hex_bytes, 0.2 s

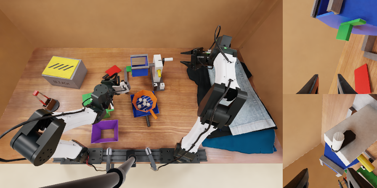R 222 568 513, -70 48 53, 9 79 -61, 43. L -131 625 432, 25 15 96, 30 93 -22, 22. Camera 805, 0 89 46, 100 0 0

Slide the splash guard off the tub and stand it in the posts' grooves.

8008067F78008008008986E37787EC80C738718CBC
